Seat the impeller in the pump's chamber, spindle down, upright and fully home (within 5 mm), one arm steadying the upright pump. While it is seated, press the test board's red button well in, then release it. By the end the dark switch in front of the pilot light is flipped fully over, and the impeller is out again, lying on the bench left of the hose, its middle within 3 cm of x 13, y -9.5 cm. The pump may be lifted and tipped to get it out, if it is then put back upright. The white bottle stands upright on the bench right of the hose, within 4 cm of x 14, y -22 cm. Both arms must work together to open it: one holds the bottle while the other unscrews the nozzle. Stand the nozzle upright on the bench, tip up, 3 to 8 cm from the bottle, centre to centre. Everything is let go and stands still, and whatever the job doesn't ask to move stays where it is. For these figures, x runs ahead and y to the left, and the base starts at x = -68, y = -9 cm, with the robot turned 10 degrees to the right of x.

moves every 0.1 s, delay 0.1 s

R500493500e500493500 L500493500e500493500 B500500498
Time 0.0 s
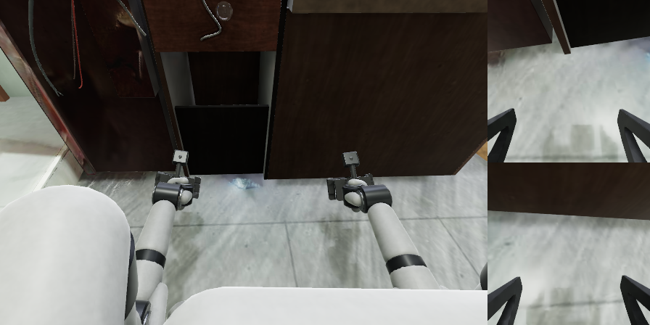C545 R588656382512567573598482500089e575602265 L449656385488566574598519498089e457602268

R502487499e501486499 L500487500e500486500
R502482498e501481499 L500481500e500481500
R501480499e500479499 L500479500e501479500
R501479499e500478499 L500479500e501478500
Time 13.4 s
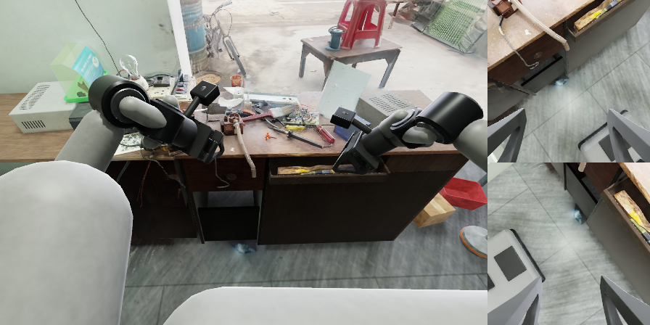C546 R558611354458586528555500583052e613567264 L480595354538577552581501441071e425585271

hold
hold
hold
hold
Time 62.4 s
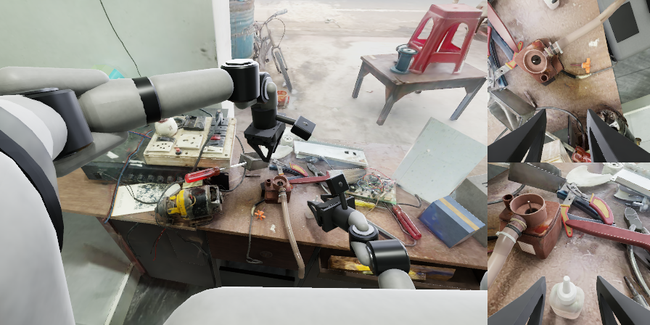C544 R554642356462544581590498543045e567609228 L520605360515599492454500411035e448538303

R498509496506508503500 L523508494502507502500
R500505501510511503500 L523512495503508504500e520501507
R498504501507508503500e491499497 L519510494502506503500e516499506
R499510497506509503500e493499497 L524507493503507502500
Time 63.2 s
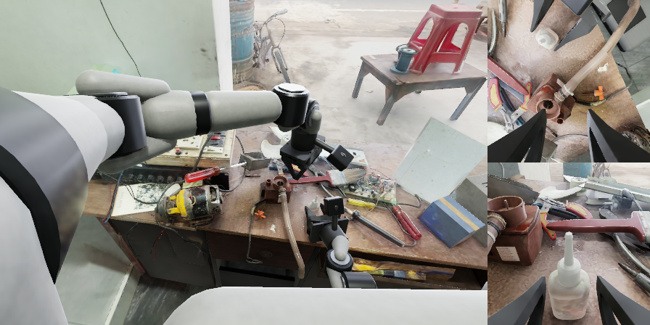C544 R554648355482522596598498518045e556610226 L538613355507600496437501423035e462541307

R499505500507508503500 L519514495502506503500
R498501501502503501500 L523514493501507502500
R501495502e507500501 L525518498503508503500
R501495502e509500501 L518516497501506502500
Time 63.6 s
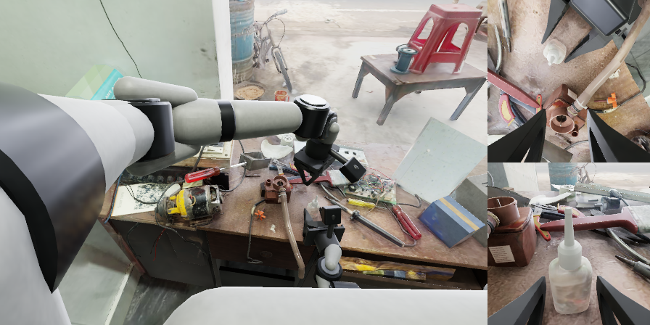C544 R554651354491515598600501509045e552610227 L546619354502600499430501429035e470543309

R499496502501499500495 L518516494500504500500
R500497501500500500495 L514518500
R500497501500500500490 L511522500
R500498501500500500490 L509514496
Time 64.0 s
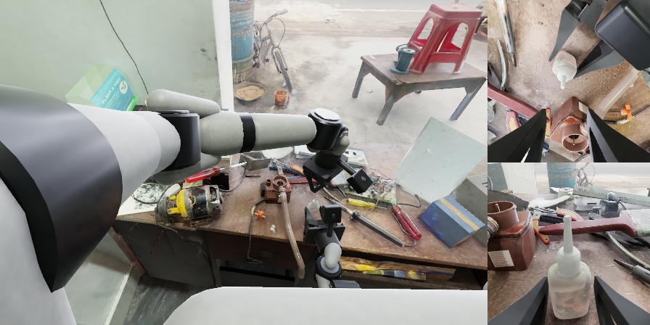C544 R554650355491514599600501509039e554610227 L552627353500600500427500431035e477547309

R499499500500500500490 L505510498
R499500500500500500490e508499501 L501511501
R500499501500500500495e509499501 L499513500
R501499501500500500490 L500511498
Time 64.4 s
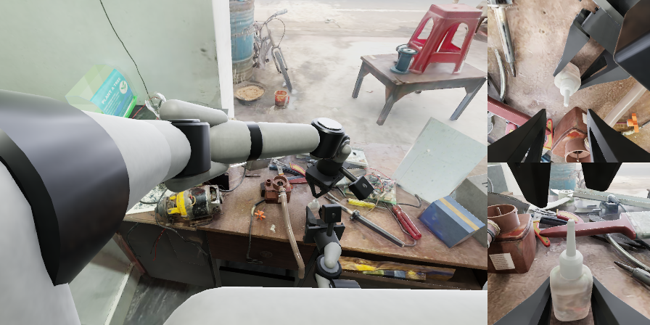C544 R554649355491513599600501509033e555610227 L554631353501600500427500432035e480550308

R501500500500500500495 L501509499
R500501499500500500495 L501509499
R500500499500500500495 L500509499
R501500500500500500505 L500509499
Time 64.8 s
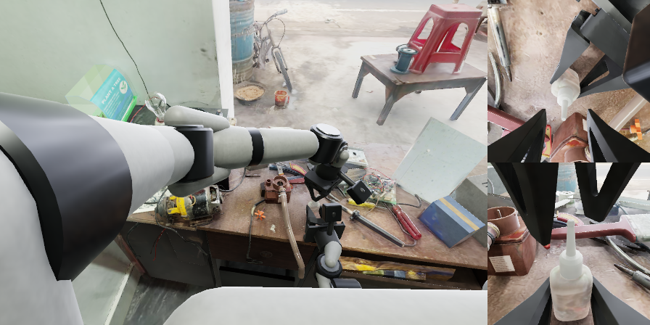C544 R554649355491513599600501509032e556610227 L554635353501600500427500432035e481552308

L500506500
L500503499
Re506499500
Re506499500
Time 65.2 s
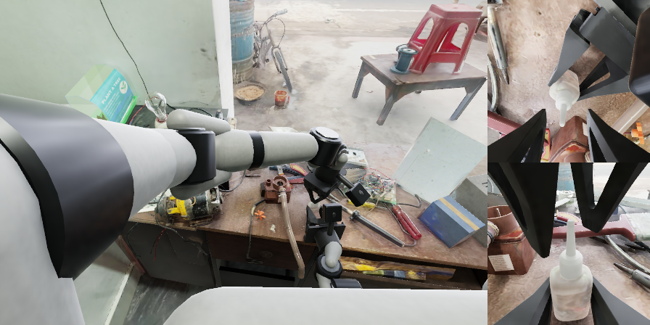C544 R554649355491513599600501509032e556610227 L554636353501600499427500432035e481553308

hold
hold
hold
hold
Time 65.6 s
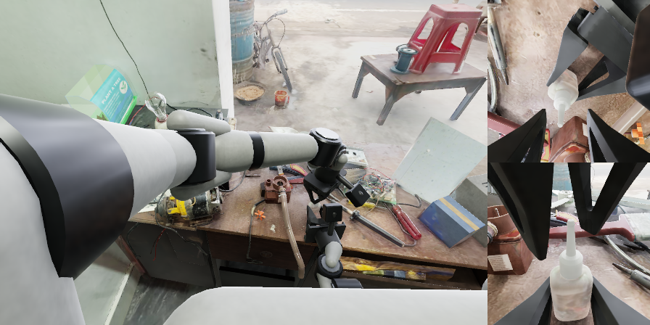C544 R554649355491513599600500509032e557610228 L554637353501600500427500432035e482553308

hold
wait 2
L501504503
L501508505
L501511503
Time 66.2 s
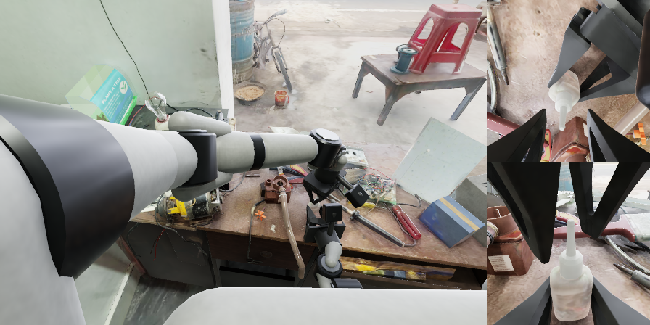C544 R554649355490513599600501510032e557610228 L554638353500600500427500432035e482554307

L502511501
L503508500
L503506500
L502502501500500499495
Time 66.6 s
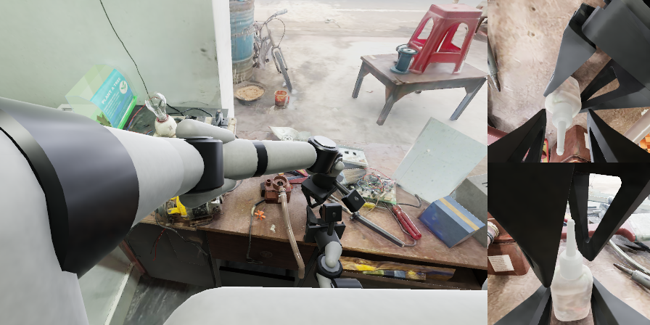C544 R554649355490513599600501510032e557610228 L554643353500600500426500432035e484556307

L502499501500500499495
L501497501500500499490
L501497502500500500490
L501497502500499500490
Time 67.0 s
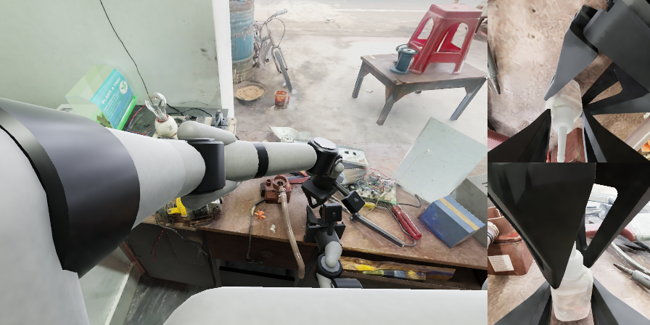C544 R554649355490513599600501510032e557610228 L554644353500600500426500432024e484557307

L501497501500499500490
L501498500499500500491
L500499500499500500492
L500498500500500500495
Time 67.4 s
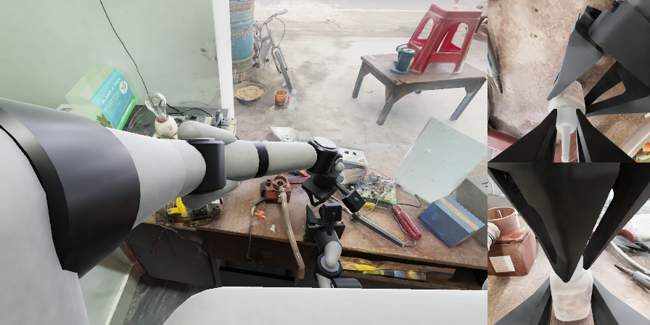C544 R554649355490513599600501510032e557610228 L554643354501600500426500432016e485557307

L500499500500500500495
L499500500500486500505
L500500500500472500500
L500500500500467500500
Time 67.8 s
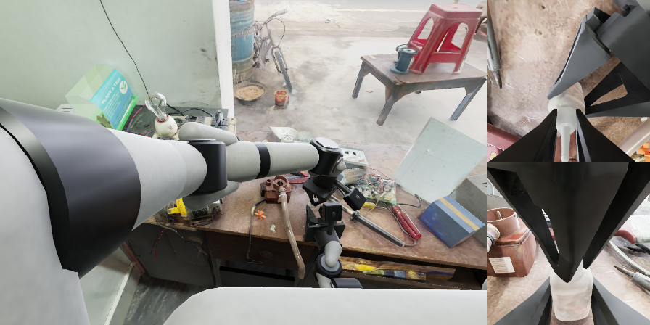C544 R554649356490513599600501510032e557610228 L554643354500600500436500423016e485557306

L500500499499467499500
L501500498499467499500
L501500499499467500500
L501500499500467500500
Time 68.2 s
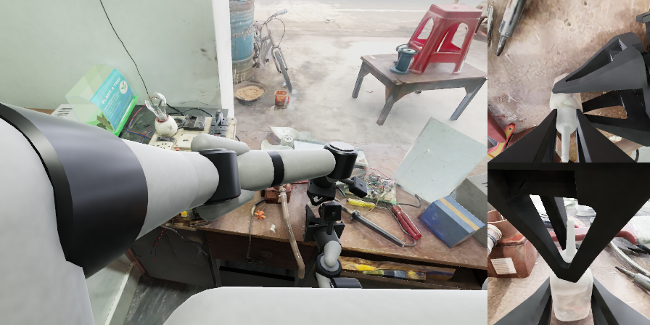C544 R553649356490512599600501510032e557610228 L554643354500600500479500402016e490561305

L502500499500467500500
L502501498500467500500
L502501498500468500500
L502501497500468500500
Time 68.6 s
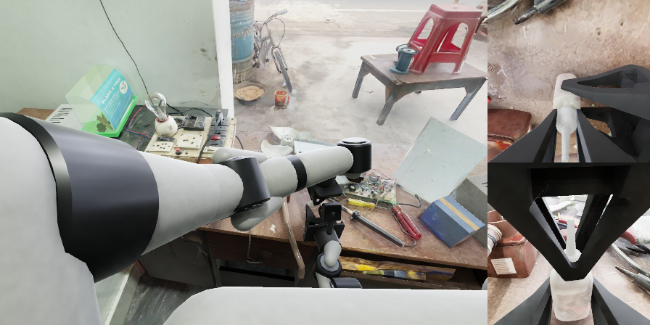C544 R553649356490512599600501510032e557610228 L554643354500600500527500404016e500564302

L502501497500468500500
L502495497500482500500
L502489498500496500500
L501481498
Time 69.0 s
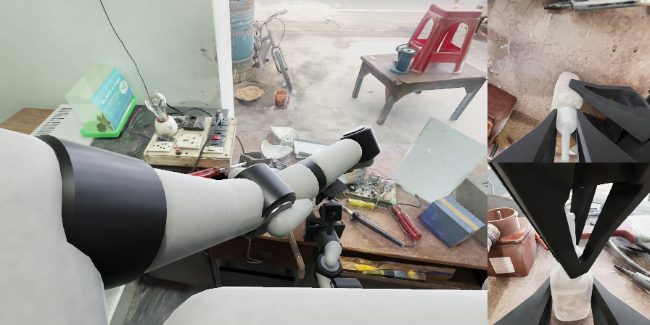C544 R554649356490513599600501510032e557610228 L554642354501600500558500419016e506566300

R498499500 L500476499
R498499500 L498484502
L493492508503500503500
L495500502
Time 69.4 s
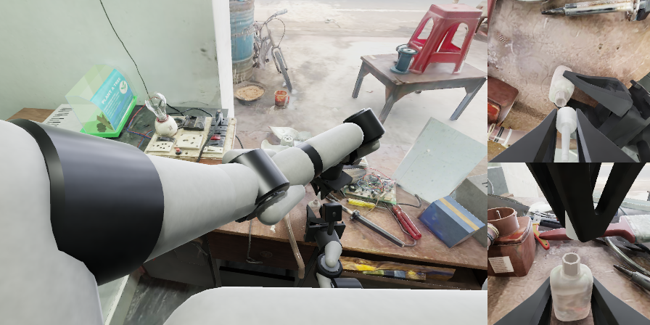C544 R554649355490513599600501510032e557610228 L556635353502600499558498419016e504562302

L496501501
L498500501
L498500501
hold
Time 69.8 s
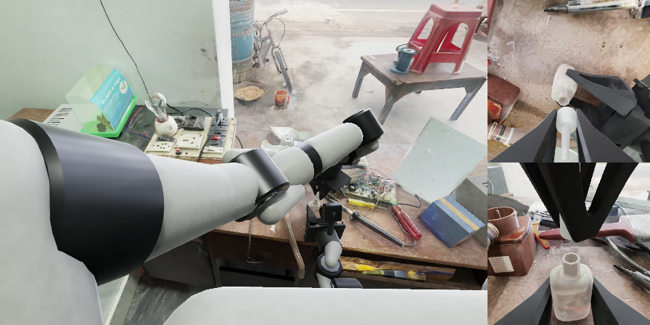C544 R554649355490513599600501510032e557610228 L555635354501600499558499419016e504561302

hold
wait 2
R500499500500500500514 L511499500500507500500
R500499500500500500514 L523499500500513500500
R501497489500500500511 L533496501501516499500
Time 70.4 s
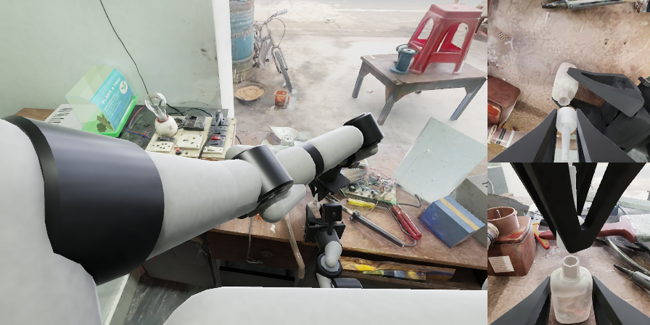C544 R554649355490513599600501510040e558610227 L555637353499600498554499416016e507559302

R502495477 L537494502501517498500
R503495469 L532505497499517498500
R503501469e517507468 L522521496499516498500e503537493
R503508480e518503483 L509536494498515499500e497538495
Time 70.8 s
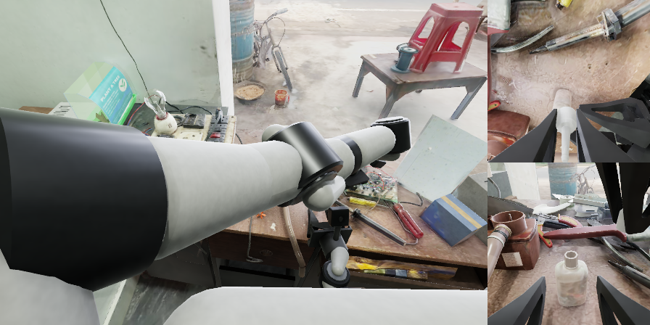C545 R555644347492512599600500508046e557609218 L567634354500600502530502405016e516551299

R500506492 L501539493497514499500
L500534495497515499500
L500531497498515500500
Re510500502 L501526495498508500500e497525494
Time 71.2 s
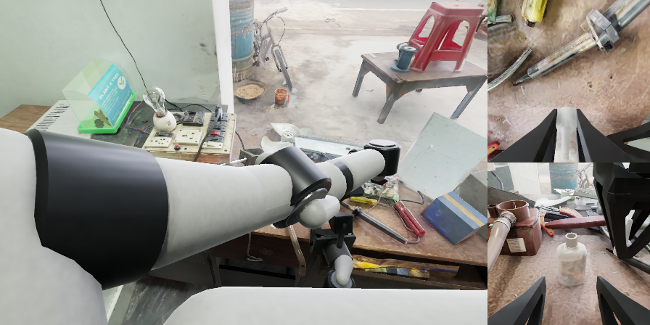C545 R551646344492514599600500508046e557609215 L564649356499600503504503400016e511563298

Re511500502 L503520492497502499500e498528491
L505512494498499498500
L504509496
L503505497498499498516
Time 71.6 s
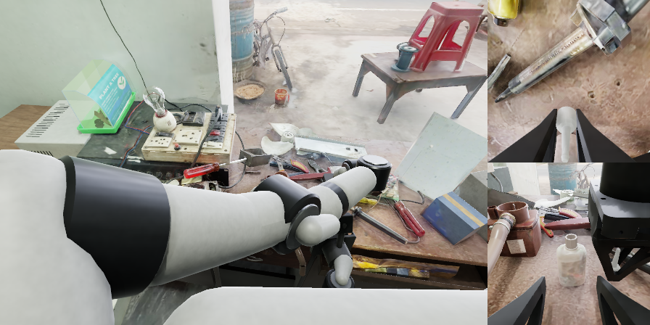C545 R551646344492514599600500508046e559610215 L564655354499600501502501400016e511571296

L503502500499500499516
R501503499 L502501500499500499510
L500503499
hold
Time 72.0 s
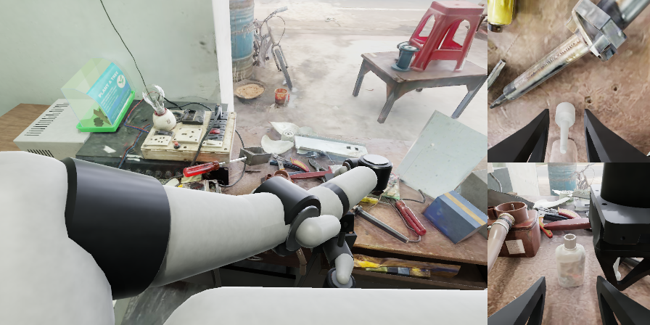C545 R553645342490513599600500510046e564610213 L566655352500600500505500400030e513572293

hold
L501490499
L501481499
L498471502
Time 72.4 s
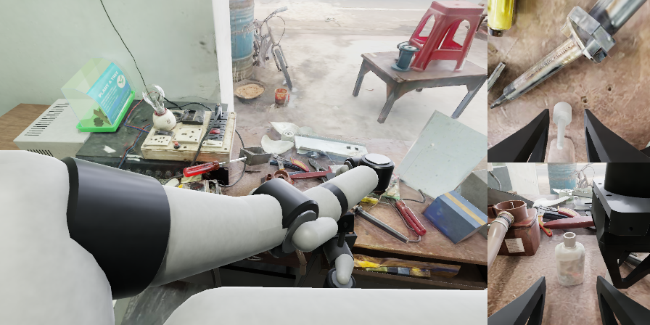C545 R553646342490514599600500510046e564610213 L568650351501600500504500400030e511573293

Re506499502 L495470503
Re507499502 L496473501
L497485502
L497488501e494490507
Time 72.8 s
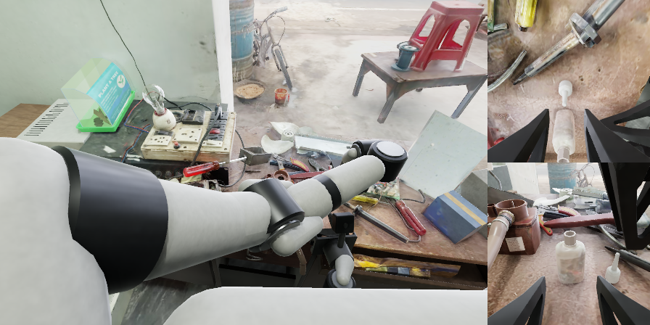C545 R553646341490514599600501510046e566610213 L567640352501600500504500400030e508573294

L497488499e493487508
L496485504
L498486504
L499491499
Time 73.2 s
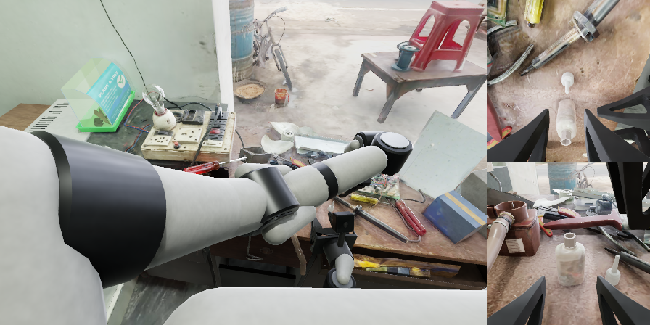C545 R553645342490514599600500510046e566610213 L567634352501600500505500400030e506569296

L498494499
L498495499e497487506
L499494500e497485507
L497491506
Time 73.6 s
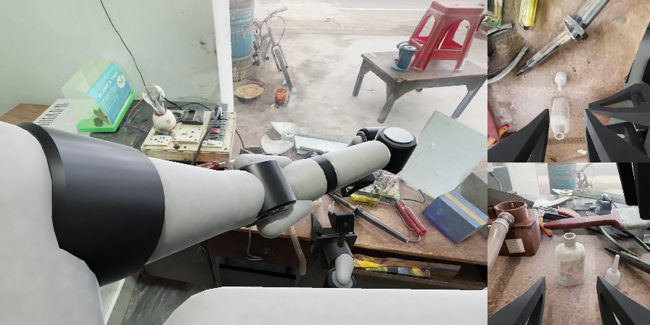C545 R553645342490514599600501510046e566610213 L568631350502600498504498400030e505567298

L496495504
L496500501
L498501499
hold
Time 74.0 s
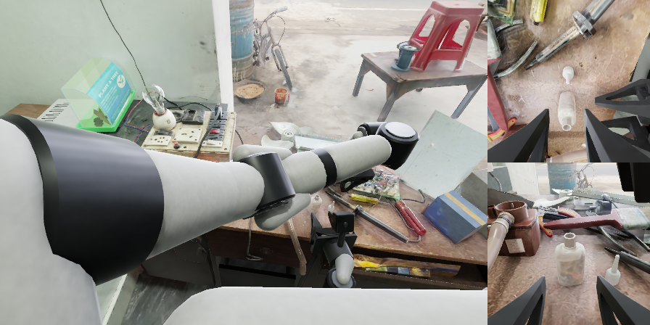C545 R553645342490514599600501510046e566610213 L567629352501600500505500400030e504565299

hold
hold
hold
hold
hold
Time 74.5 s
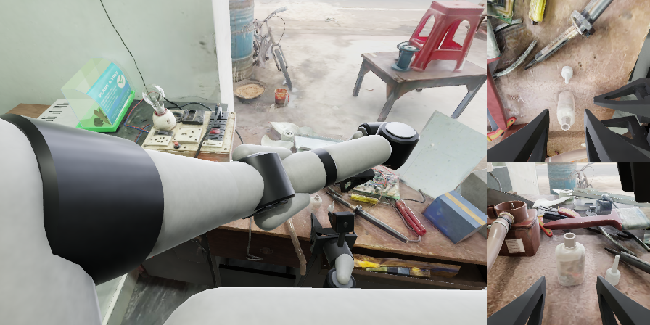C545 R553645342490514599600501510046e566610213 L566629352501600500505500400030e504565299

hold
hold
hold
hold
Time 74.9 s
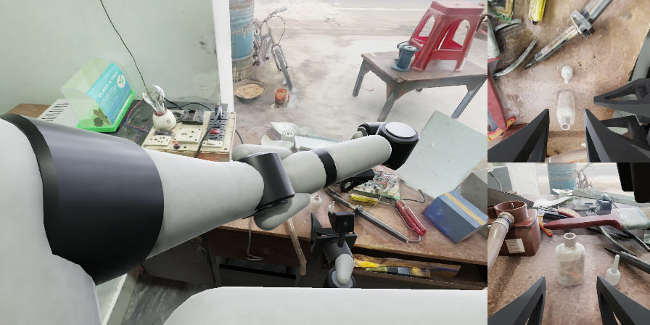C545 R553645342490514599600501510046e566610213 L566629352501600500505500400030e504565299

hold
hold
hold
hold
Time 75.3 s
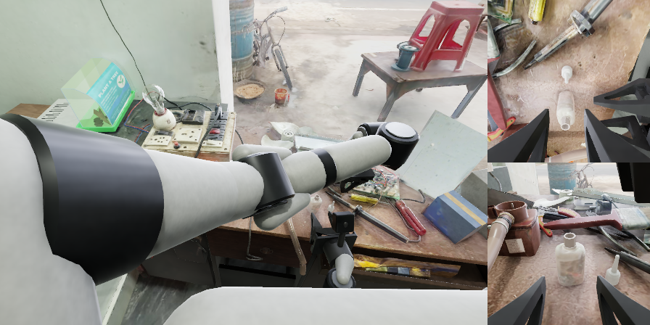C545 R553645342490514599600501510046e566610213 L566629352501600500505500400030e504565299

hold
hold
hold
hold
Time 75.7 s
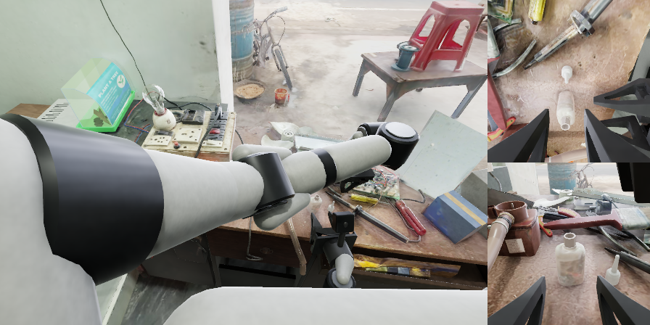C545 R553645342490514599600501510046e566610213 L566629352501600500505500400030e504565299

done
